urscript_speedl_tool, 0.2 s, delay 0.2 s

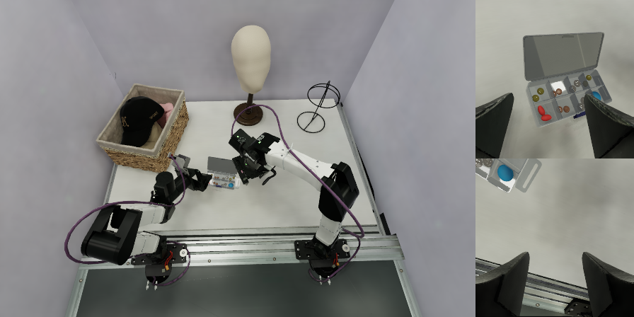R 56 826 420, -9 97 24, 90 -2 44, 58. L -146 865 464, 56 20 80, 81 -31 -49, 77. Camera 945, 0 85 53, 100 0 0

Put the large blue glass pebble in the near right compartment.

speedl(in_tool([0.002, 0.000, 0.000, 0.00, 0.00, 0.00]), a=5) # right
rq_move(101) # right
speedl(in_tool([0.051, 0.022, 0.006, -0.11, 0.19, 0.06]), a=5) # left
rq_move(51) # left
